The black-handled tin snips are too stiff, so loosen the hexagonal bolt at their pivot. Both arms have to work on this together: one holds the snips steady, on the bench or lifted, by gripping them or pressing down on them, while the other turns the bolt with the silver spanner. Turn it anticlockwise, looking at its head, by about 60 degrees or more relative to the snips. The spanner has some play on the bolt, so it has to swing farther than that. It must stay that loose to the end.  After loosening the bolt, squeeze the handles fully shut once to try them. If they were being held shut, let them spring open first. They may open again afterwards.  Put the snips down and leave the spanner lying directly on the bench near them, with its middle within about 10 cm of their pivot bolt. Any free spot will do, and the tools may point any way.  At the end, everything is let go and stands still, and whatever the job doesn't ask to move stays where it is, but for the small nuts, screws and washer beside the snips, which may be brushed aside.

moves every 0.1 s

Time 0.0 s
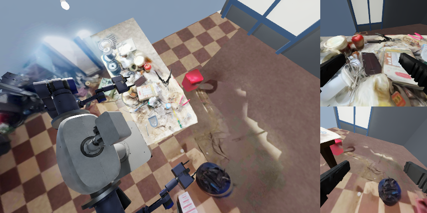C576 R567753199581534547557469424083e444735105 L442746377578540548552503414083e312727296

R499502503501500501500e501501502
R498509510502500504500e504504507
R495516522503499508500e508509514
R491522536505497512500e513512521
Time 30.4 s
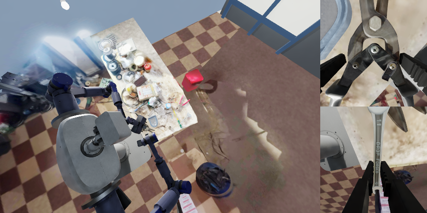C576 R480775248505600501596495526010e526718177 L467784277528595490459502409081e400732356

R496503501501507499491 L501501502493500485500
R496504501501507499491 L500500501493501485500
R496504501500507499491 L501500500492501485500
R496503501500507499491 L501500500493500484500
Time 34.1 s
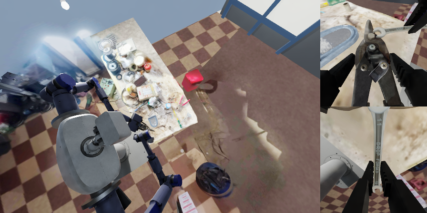C576 R475781252513599499597487481010e513726182 L468782276571562467458499409051e361734368

R499500504
R499500502
R500500503
R500500504
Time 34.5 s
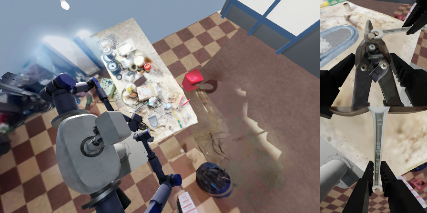C576 R474781253513599499597487481010e513726183 L468782276571562467458499409051e361734368

R500500502
R500500503
R500500504
R500500503
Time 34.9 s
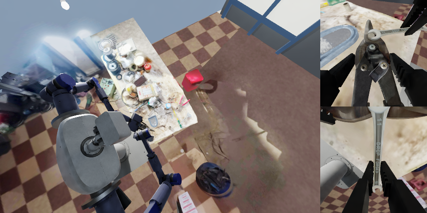C576 R474781254513599499597487481010e512725184 L468782276571562467458499409051e361734368

hold
hold
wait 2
R505499500499491500491
R510498500498484500491
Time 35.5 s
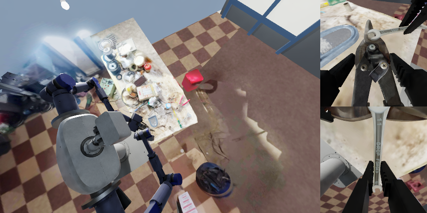C576 R476781254513599499599487490010e514724184 L468782276571562467458499409051e361734368

R511498500497483500491
R511498501496483500491
R510497502497482500491
R510498502497482500491
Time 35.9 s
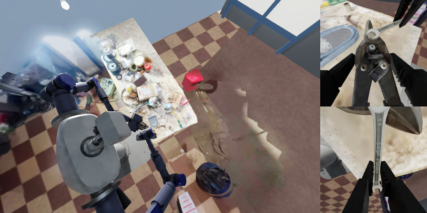C576 R480780255514599498598487514010e519720185 L468782276571562467458499409051e361734368

R511498503497483500491
R511498504497483500491
R509498504497483500491
R509498505498483500491
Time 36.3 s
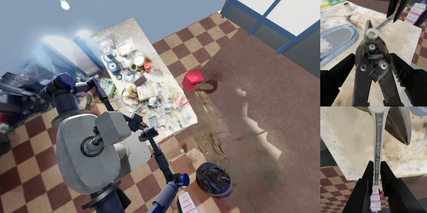C576 R486779256514599497590488543010e524714187 L468782276571562467458499409051e361734368

R509499506498482499491
R509498506497482498491
R509497507497483497491
R507498507498483498491
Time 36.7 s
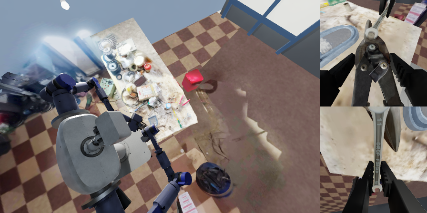C576 R490778259518598498575488565010e527709190 L468782276571562467458500409051e361734368

R504499504499490499491
R503498504498491499491
R504498506498488498491
R504498505498489498491
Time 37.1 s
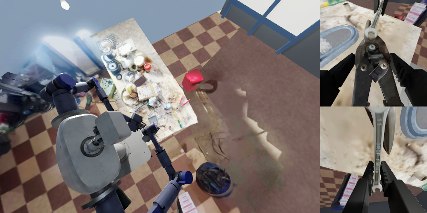C576 R491778261521598498563488577010e528705193 L468782276571562467458500409051e361734368

R503499505498490499491
R502499505498490499491
R502498505498491499491
R502499504499492499491
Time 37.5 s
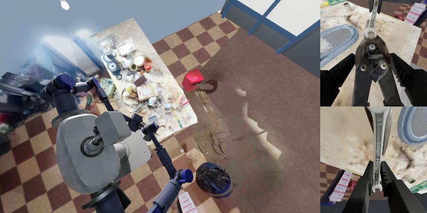C576 R493777263522597498553489584010e529703195 L468782276571562467458499409051e361734368

R501499503499493499491
R501499503498493500491
R501500504498493500491
R501500504499493500491
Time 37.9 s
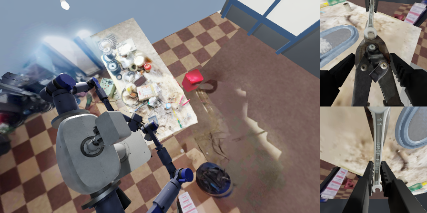C576 R494777265524597499542491590010e529701197 L468782276571562467458499409051e361734368

R501499503499494500491
R501500502499495500491
R500500502499495500491
R500500503498494500491
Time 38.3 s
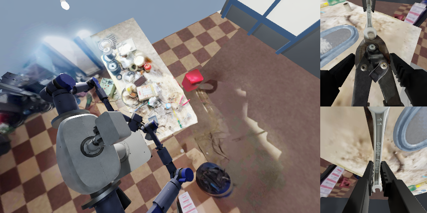C576 R494777267524597500536491593010e529700197 L468782276571562467458499409051e361734368

R501500504498494500491
R501500503499494500491
R500499503499494500491
R500500503499494500491
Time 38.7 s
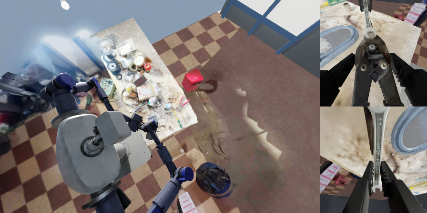C576 R495777268524597500526493596010e529698199 L468782276571562467458499409051e361734368

R500500501499497500491
hold
hold
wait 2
R499500495501507500491
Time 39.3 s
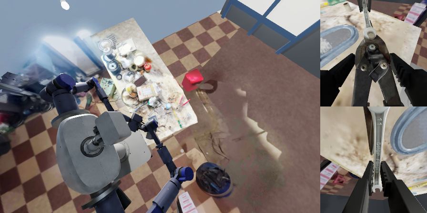C576 R495776268524597500526494596010e529698199 L468782276571562467458500409051e361734368

R498500490502515500491
R499501489502517501491
R499501490502516501491
R499501493501511507491
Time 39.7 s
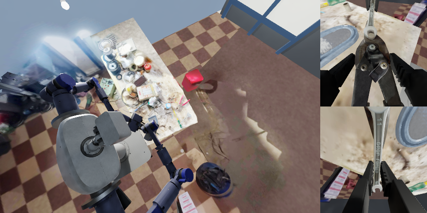C576 R493776264521598497547492588010e529701196 L468782276571562467458500409051e361734368

R499501496500505515491
R499502495500501513491
R497503494500498508491
R494504493500494504491
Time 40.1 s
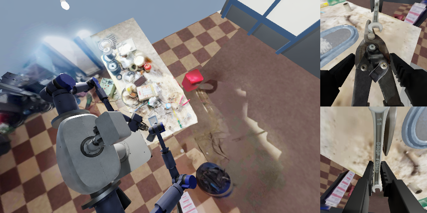C576 R492777262505600497547500588010e532703189 L468782276571562467458500409051e361734368

R494504492500492501491
R496502495500495500491
R496502496500496500491
R495503495500494500491
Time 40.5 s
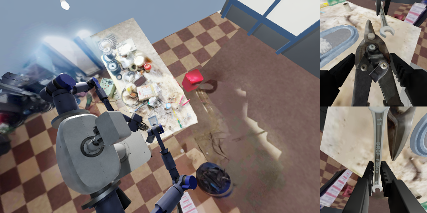C576 R490778260504600498539500592010e533703188 L468782276571562467458499409051e361734368

R495503495500494500491
R496503495500494500491 L500500500500500500532
R496503495500495499491 L500500500500500500532
R496503496500495499491 L500500500500500500525
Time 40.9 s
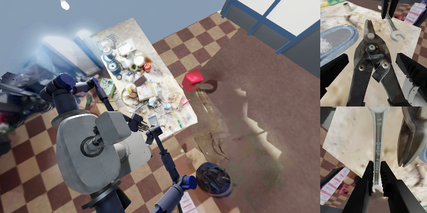C576 R488780258505600498530500595010e533703187 L468782276571562467458500409077e361734368

R497503497500496500491 L500500500500500500509
R499504498
R499504499
R499504499
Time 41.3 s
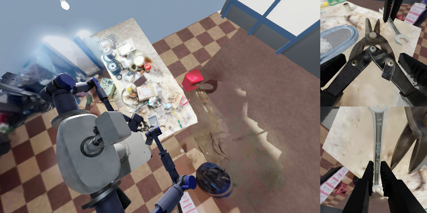C576 R487781257505600498528500596010e533704187 L468782276571562467458500409081e361734368

R500504499
R500503499
R499503499500499500491
R500503499
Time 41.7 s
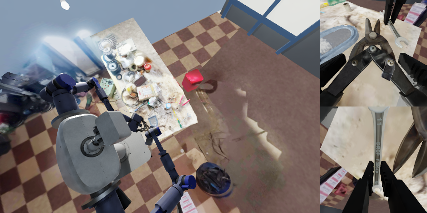C576 R486782257505600498527500596010e533705187 L468782276571562467458500409081e361734368

R500503500
R500504500
R500504499
R500504499
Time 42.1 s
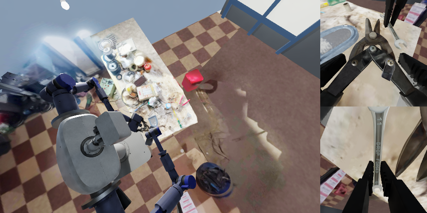C576 R486784256505600498527500596010e532705186 L468782276571562467458500409081e361734368

R501504500
R501503500
hold
hold
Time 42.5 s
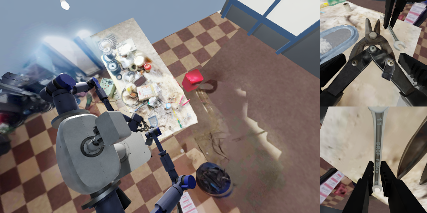C576 R486785256505600498527500596010e532706186 L468782276571562467458500409081e361734368

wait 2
R500500500500500500517
R500499500500500500517
R500496500500500500510
R500493500
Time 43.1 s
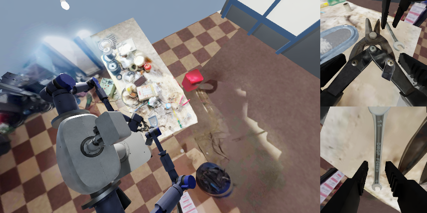C576 R486785256505600498526500596025e533705186 L468782276571562467458500409081e361734368

R501474496
R502457492
R506454483501500500540
R509455473501500500540
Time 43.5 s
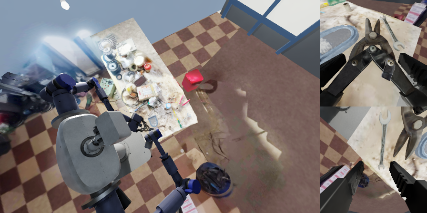C576 R487768250504600499526500596047e538700184 L468782276571562467458500409081e361734368

R506475483500500500540
R503495497500500500526
R500500500500500500510
hold
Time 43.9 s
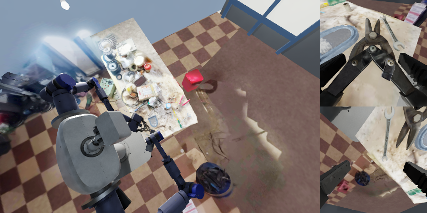C576 R489763248505600499527500596081e541697181 L468782276571562467458500409081e361734368

hold
hold
L500500500500500500460
L500500500500500500460
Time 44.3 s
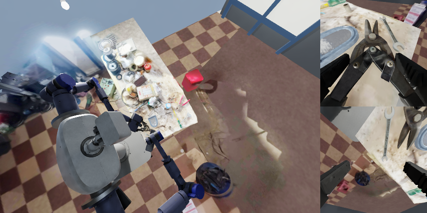C576 R489763248505600499527500596081e541697181 L468782276571562467458500409061e361734368

L500500500500500500460
L500500500500500500460
L500500500500500500460
L500500500500500500460
